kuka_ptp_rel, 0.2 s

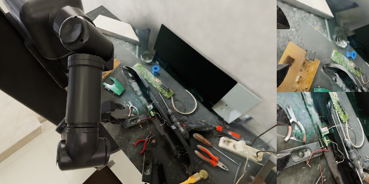R joints 58 -45 46 -110 -35 -50 -57, 29 -275 88, 64 -27 -72, -53 -84 -15, 54. L joints -34 103 -95 -128 37 -11 -6, 212 259 173, 36 -61 -71, -86 -51 0, 68. Camera -115 -567 957, 30 35 -89, 75 -66 0

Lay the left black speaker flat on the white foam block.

R: PTP_REL {A1 0.86, A2 0.08, A3 -2.78, A4 5.90, A5 5.97, A6 0.63, A7 0.37}
R: GRIP(54.2)
